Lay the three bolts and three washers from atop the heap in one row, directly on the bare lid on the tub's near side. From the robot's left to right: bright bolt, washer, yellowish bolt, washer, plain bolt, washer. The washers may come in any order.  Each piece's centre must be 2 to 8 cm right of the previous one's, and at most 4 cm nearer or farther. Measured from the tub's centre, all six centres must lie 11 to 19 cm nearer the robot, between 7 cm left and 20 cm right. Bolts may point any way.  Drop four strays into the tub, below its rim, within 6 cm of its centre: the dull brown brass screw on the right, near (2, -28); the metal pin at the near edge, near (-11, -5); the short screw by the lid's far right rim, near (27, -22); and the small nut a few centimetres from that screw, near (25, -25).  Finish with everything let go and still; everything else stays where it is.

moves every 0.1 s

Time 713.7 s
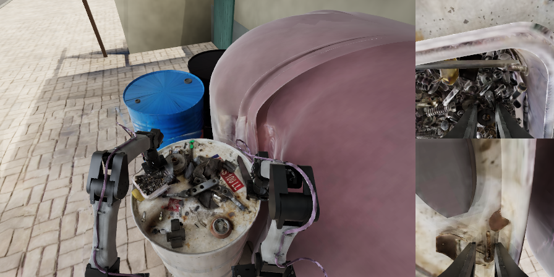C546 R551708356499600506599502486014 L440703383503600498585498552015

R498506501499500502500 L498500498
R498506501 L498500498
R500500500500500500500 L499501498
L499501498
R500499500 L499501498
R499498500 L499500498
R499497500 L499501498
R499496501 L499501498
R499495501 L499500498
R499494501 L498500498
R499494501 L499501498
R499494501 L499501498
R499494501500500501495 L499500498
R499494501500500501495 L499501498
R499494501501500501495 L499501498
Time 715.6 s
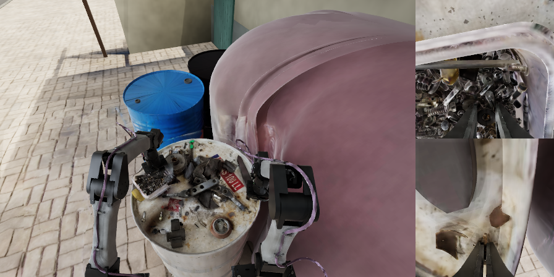C546 R550708355499600505599502486002 L440703383503600498585499552015

R500494504 L498501498
R500494504 L499501498
R500494504502500500507 L499501498
R500494504 L499501498
R500494504 L499501498
R500495505 L499500498
R500495505 L499500498
R500495505 L499500498
R500495505 L499500498
R500495505 L499500498
R500495505 L499500498
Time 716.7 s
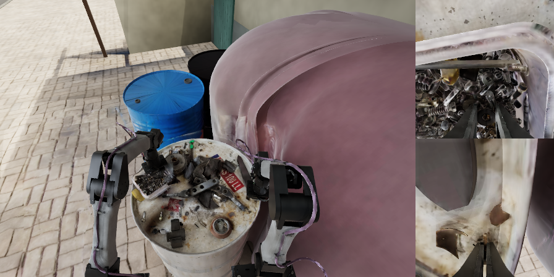C546 R550707355499600505599502486002 L440703383503600498585499552015

R500496505 L499501498
R500497504 L499500498
R500497504 L499500498
R500498503 L499500498
R500498503 L499500498
R500498503
R500498504
R500498503
R500498503
R500498503
R500498503
R500498503
R500498503
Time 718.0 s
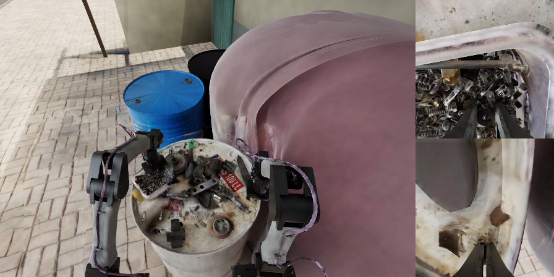C546 R550707356499600506599502486002 L440703383503600498585499552015

R500499502
hold
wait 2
L499485498500502500506
L500470498500504501500
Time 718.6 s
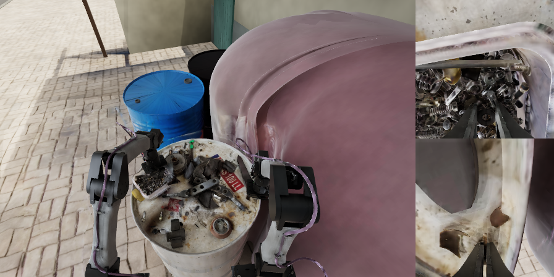C546 R551707356499600506599502486002 L440703382502600496585500552015

L500461499500505501500
L502452495503506499500
L505447493507508497500
L506447489508508497500
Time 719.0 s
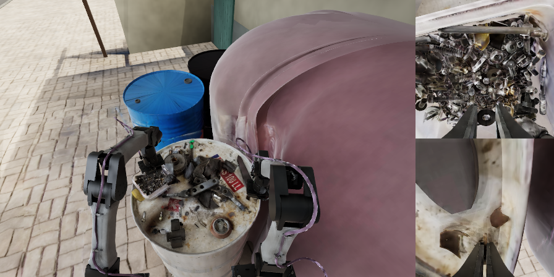C546 R551707356499600507599502486002 L438694377498600491587506549015

L507457481509509497500
L507471474509510497500
L507482468508510497500
L508485474511510496500
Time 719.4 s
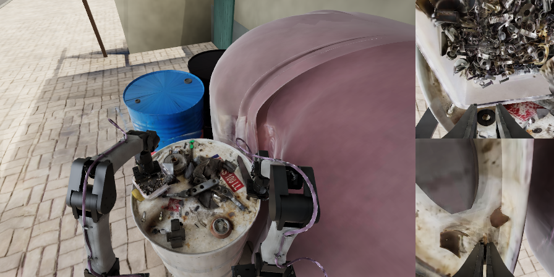C546 R551706356499600507599502486002 L437689361496599488590509542015

L509484480514509495500
L510484482515509494500
L510487483515509494500
L511490482514509494500
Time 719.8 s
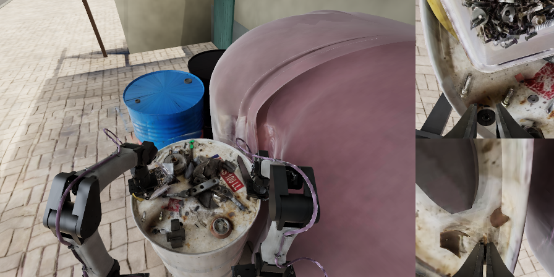C546 R551706356499600507599502486002 L437688346495599491593508535015

L511492482513509495500
R500485500501498501500 L511504492513509495500
R500470500502496501500 L511517501513509495500
R500459500502494501500 L511526508513509494500
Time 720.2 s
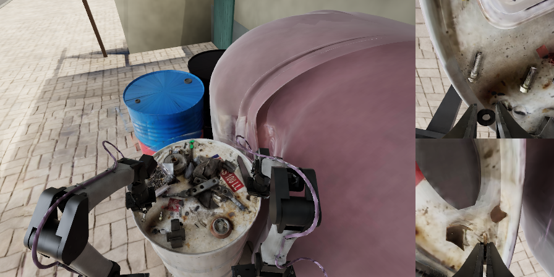C546 R551701357499600509599502487002 L436693335493599492596509528015

R498455497501492501500 L513525516513508494500
R495459492499491502500 L515520525515508493500
R493461489498490502500 L516517531516507493500
R493474488497492502500 L515511529514506493500
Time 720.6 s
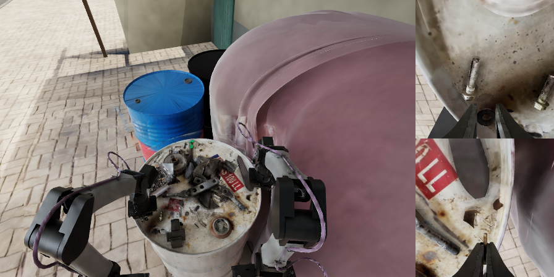C546 R550686359498599514600503494002 L436702333493600495597507523015

R481482492497491502500 L514509527512505494500
R468489495497490503500 L514506526511505494500
R459489499499489503500 L514507524510504494500
R457492503501491503500 L513506522509504495500
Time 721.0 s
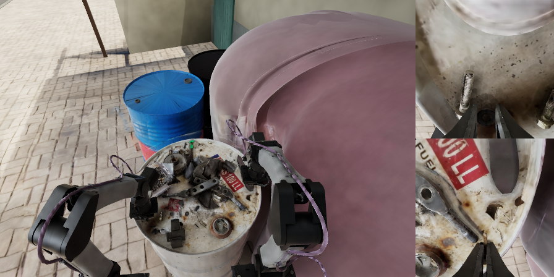C546 R540681359496599514600504506002 L436706334494600498597507521015

R457496505501493503500 L513504522509503495500
R457499506502494503500 L513502522509503495500
R470501506501497502500 L513500521508503494500
R470504507501497502500 L513498520508503494500
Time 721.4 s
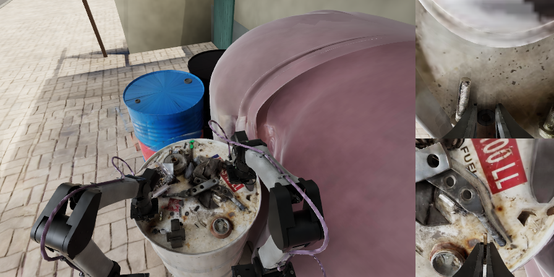C546 R527679359493598516599505515002 L436708335493600499598507521015

R467505510501496502500 L512498520508503494500
R458505513502494502500 L512498520508502494500
R468505512502496501500 L513498520508502494500
R469505512503497501500 L513498520508502494514
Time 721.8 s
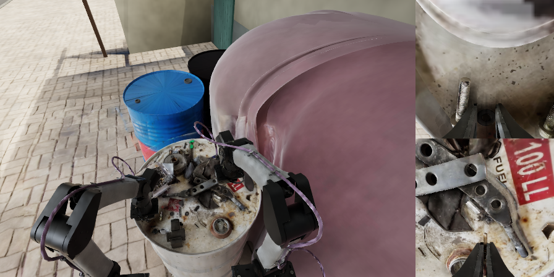C546 R515679361490598517597506522002 L436708335493600499598507520017

R467505512503497501500 L512498520508502494508
R459505514503495501500 L513498520508502494500
R469506513503496501500 L515499520508502493500
R471506514503496501500 L515499520507502493500
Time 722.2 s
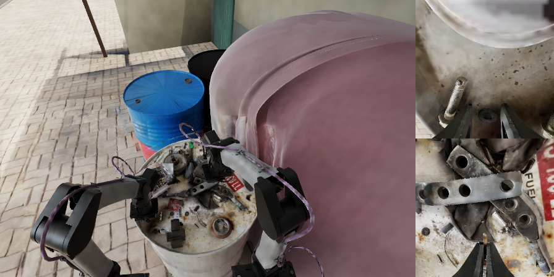C546 R503679362486597518595508529002 L436708335492600499598508520024

R469506514503496500500 L515499520507502493500
R459505516504494501500 L515498520508502493500
R468506513503496500500 L515498520508502493500
R470507512503496500500 L515490520509504492500
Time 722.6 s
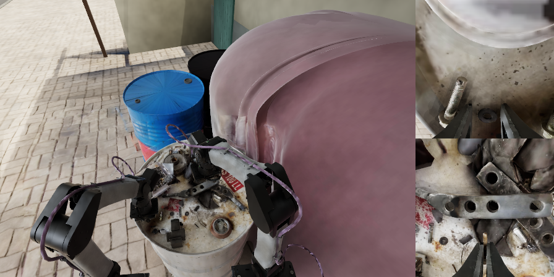C546 R492679364484597520593508536002 L436708335492600499598508520024

R468507513503496500500 L515481520511507491500
R459507515504494500500 L515473520513509491500
R468507513503495500500 L514473519513507491500
R469507513503496500500 L514470517514509490500
